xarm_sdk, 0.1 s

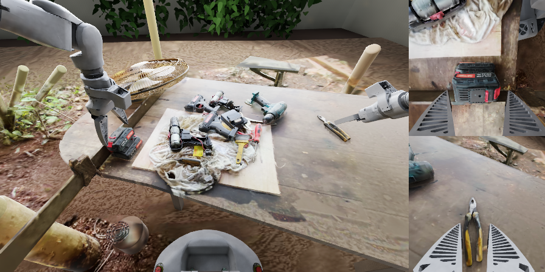R 632 -622 73, 58 2 -82, 21 -97 12, 57. L 519 372 106, 1 11 -99, -97 25 2, 118. Base. Head 0 45. Camera 47 24 559, 71 0 -71, 0 -100 0
right.set_servo_cartesian([632.1, -622.5, 73.5, 171.4, -34.4, 17.0])
right.set_gripper_position(407)
left.set_servo_cartesian([519.0, 372.4, 106.4, 178.9, 6.3, -104.5])
left.set_gripper_position(838)
base.move(0.0, 0.0, 0.0)
head.move(0.0, 45.4)

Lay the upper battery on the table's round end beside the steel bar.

right.set_servo_cartesian([632.4, -622.5, 73.6, 171.3, -34.5, 17.0])
right.set_gripper_position(415)
left.set_servo_cartesian([518.9, 373.0, 97.0, 178.9, 6.3, -104.5])
left.set_gripper_position(847)
